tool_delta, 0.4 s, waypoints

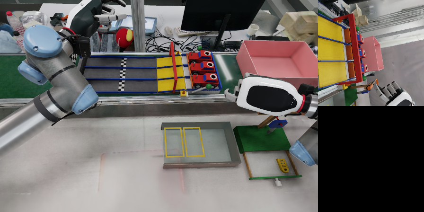R 326 524 392, -5 85 53, -98 -15 16, 48, tips -19 106 198, -18 169 198, -17 126 121, -38 126 106, -58 118 91. L -112 357 622, 98 -15 12, -12 0 99, 53, tips 6 102 197, 2 169 198, 8 123 121, 30 123 107, 51 116 93. Camera 823, 4 85 52, 100 -5 0

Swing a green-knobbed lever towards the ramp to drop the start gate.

R482595521473504537493t500502499i500498499m500500500r500500500 L500500500500500500505t500500500i500499500r500500500
